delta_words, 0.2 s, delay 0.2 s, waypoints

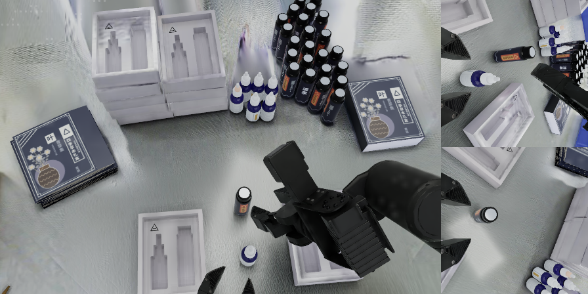R 94 695 216, -30 86 41, 80 0 60, 47. L 24 746 85, 36 56 75, 90 -1 -43, 47. Camera 842, 0 90 43, 100 0 0

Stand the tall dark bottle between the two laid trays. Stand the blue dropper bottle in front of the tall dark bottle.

done
